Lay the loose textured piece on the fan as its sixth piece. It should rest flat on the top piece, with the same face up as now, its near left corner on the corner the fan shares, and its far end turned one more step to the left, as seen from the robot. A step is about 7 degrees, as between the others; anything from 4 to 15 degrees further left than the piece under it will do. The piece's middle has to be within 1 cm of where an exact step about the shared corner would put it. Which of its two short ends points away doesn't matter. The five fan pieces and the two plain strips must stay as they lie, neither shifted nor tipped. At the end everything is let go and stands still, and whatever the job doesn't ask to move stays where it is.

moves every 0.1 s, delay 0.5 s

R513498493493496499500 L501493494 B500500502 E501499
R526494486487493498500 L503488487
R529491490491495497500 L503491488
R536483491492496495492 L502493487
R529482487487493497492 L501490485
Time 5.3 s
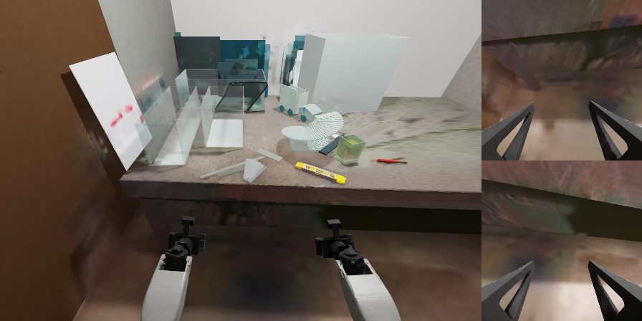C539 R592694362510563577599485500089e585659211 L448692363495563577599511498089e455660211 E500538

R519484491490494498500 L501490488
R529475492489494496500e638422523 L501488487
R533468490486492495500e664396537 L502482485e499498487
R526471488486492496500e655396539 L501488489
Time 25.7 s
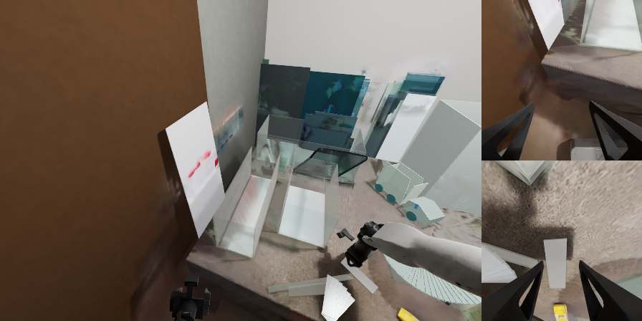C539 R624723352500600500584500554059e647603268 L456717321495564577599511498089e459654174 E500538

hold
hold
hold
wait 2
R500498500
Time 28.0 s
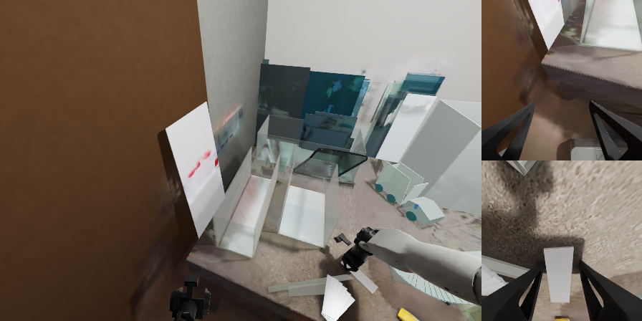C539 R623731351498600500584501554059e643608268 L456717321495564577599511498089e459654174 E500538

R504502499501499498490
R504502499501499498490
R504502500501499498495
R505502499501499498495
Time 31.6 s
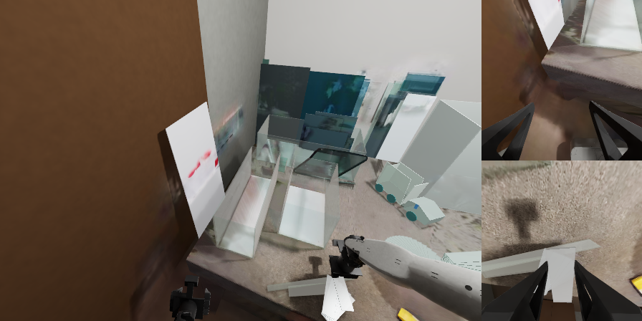C539 R598719336501600501599499486043e649611256 L456717321495564577599511498089e459654174 E500538

R492497503501506501500
R492500500500506501500
R492502500500504501500
R494504501
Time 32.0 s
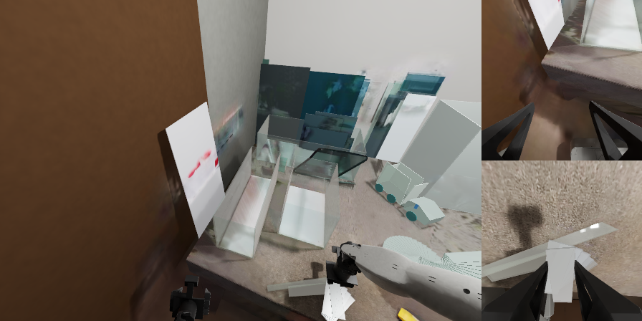C539 R594723330501600499596498474043e648612256 L456717321495564577599511498089e459654174 E500538

R497502502
R498498502
R498496502
R498496502
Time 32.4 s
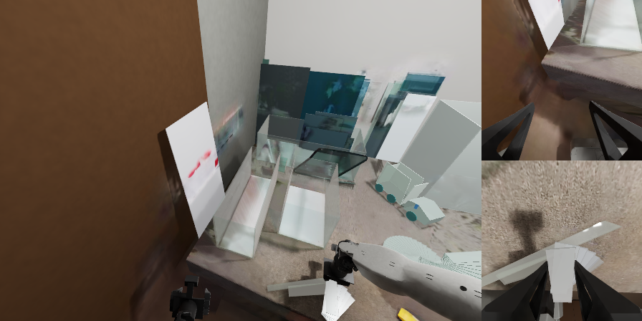C539 R592723331501600500594499466043e647613256 L456717321495564577599511498089e459654174 E500538

R499497502
R499497502
R499497502
R500497502
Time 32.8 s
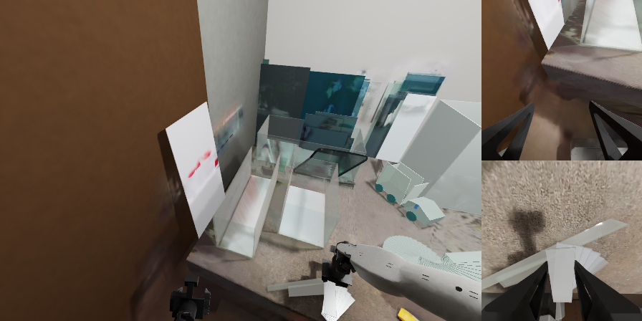C539 R592724331501600499594499465043e646614257 L456717321495564577599511498089e459654174 E500538

R500497501
R500498500
hold
R500498501
R500498500
R500498500
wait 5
R500500500501500502500
R499503500501500504500
R500504500
R502506498
R501503498500500499514
R500500499500500499514
R500499499500500500510
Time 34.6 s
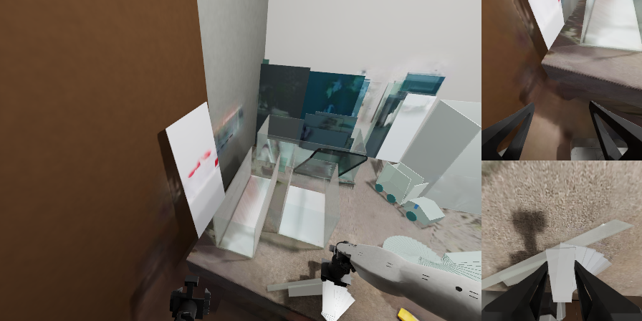C539 R589724332497600501594504466043e646614256 L456717321495564577599511498089e459654174 E500538

hold
hold
hold
R499489499
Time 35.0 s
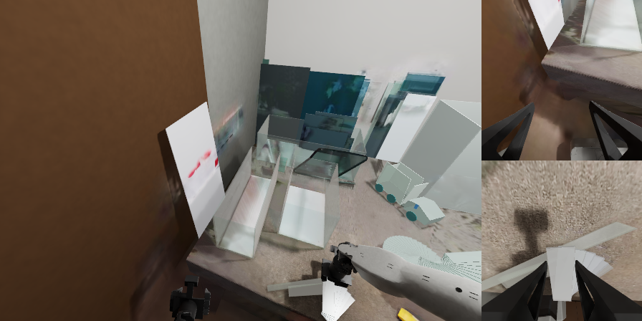C539 R591726332497600501594503465050e646614256 L456717321495564577599511498089e459654174 E500538

R500479499
R498468500
R506462502e513487491
R507458505e514485492
R503461501
R502479496
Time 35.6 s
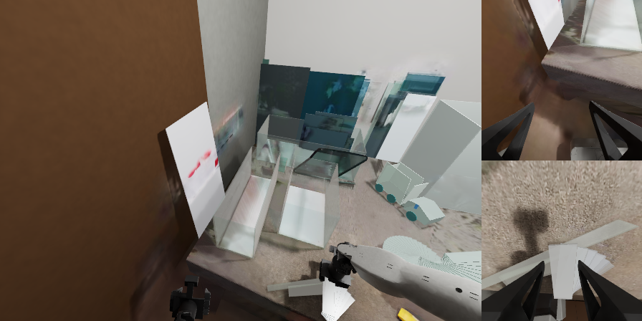C539 R588723330496600500594504467055e648613256 L456717321495564577599511498089e459654174 E500538

R502491500
R502498500
R502498500
R501498500
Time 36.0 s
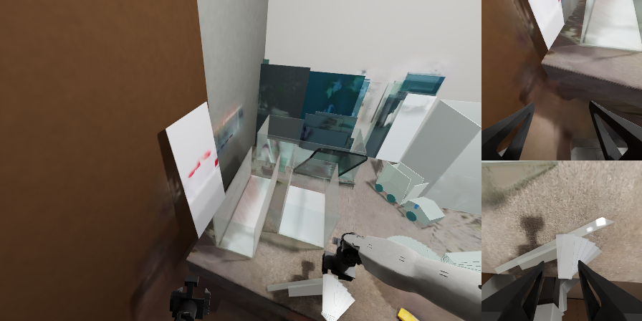C539 R589708332497600501594504466055e651610254 L456717321495564577599511498089e459654174 E500538

hold
hold
hold
hold
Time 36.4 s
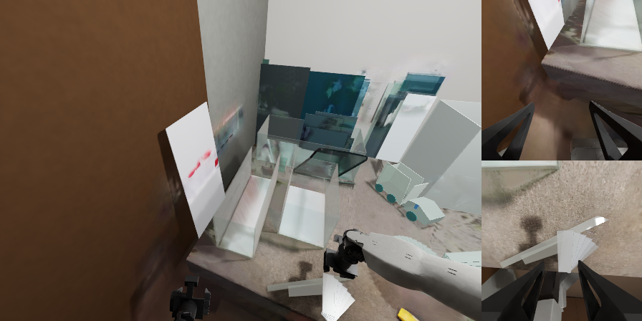C539 R589706332496600502594504466055e653608253 L456717321495564577599511498089e459654174 E500538

hold
hold
hold
hold
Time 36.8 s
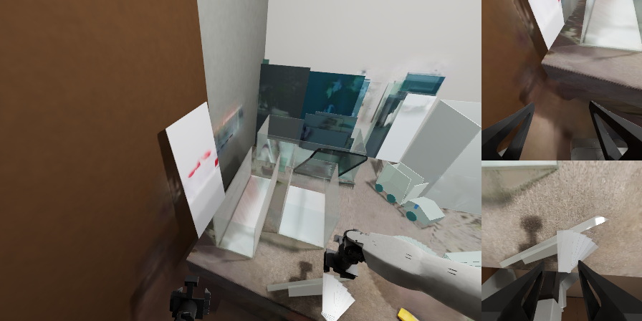C539 R590706332496600501594504466055e653608253 L456717321495564577599511498089e459654174 E500538

hold
hold
hold
hold
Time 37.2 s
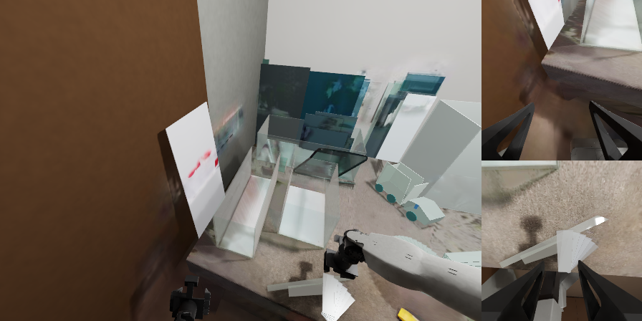C539 R590706332496600501594504466055e653608253 L456717321495564577599511498089e459654174 E500538

hold
hold
hold
hold
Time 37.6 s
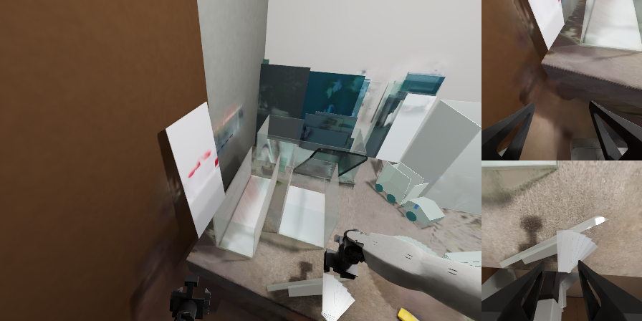C539 R590706332496600501594504466055e653608253 L456717321495564577599511498089e459654174 E500538

done
